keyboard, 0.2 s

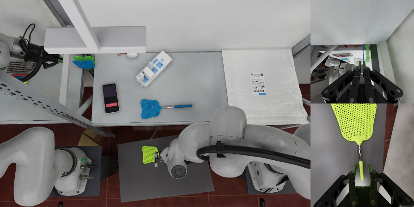R 105 1335 24, 0 97 26, -5 -26 97, 45. L -464 977 473, 75 66 1, -2 1 100, 10. Camera 1364, 0 97 25, 100 0 0

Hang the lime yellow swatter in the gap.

L> a4 r2 s2 x1
